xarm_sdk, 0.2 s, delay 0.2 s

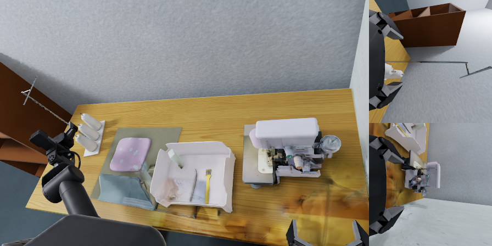R 258 -226 178, 96 13 -25, 14 -99 1, 107. L 473 750 197, 78 63 -7, 63 -78 0, 107. Camera 107 -211 823, 47 45 -76, 23 -89 -39
right.set_servo_cartesian([258.1, -226.1, 178.2, 177.0, -75.5, 10.8])
right.set_gripper_position(850)
left.set_servo_cartesian([473.0, 749.8, 197.0, -178.1, -85.8, 37.1])
left.set_gripper_position(850)

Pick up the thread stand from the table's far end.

left.set_servo_cartesian([473.3, 750.5, 197.7, -179.1, -85.8, 38.2])
left.set_gripper_position(823)
